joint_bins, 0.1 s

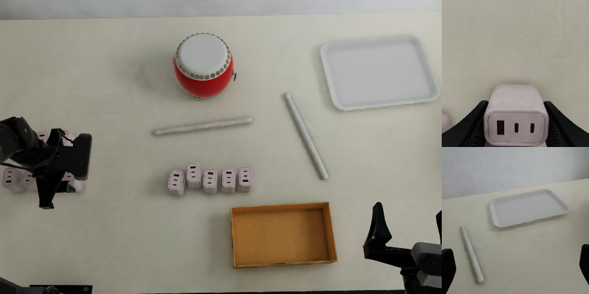R joints -10 0 0 3 21 3, 177 -310 209, 96 -4 -26, -6 -100 -6, 100. L joints 9 100 -45 -12 41 108, 263 331 40, 1 -14 -99, -100 -6 0, 43. Camera 17 -13 858, 38 3 -93, 5 -100 -1

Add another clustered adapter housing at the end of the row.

128 128 128 128 128 128 255 127 118 120 131 146 123 84
